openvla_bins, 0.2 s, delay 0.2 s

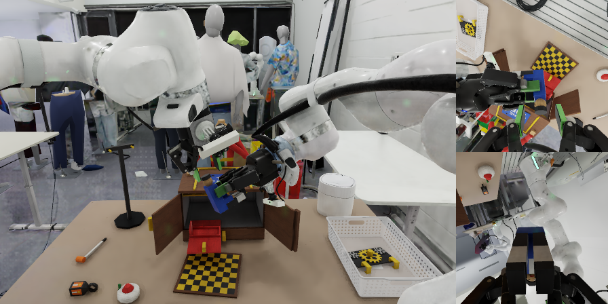R -28 94 705, -83 44 -34, 38 -2 -93, 39. L -47 43 663, 17 78 60, -83 44 -34, 48. Camera 623, -1 -94 -33

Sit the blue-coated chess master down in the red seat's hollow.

128 128 128 128 128 128 3 128 129 129 128 128 128 145
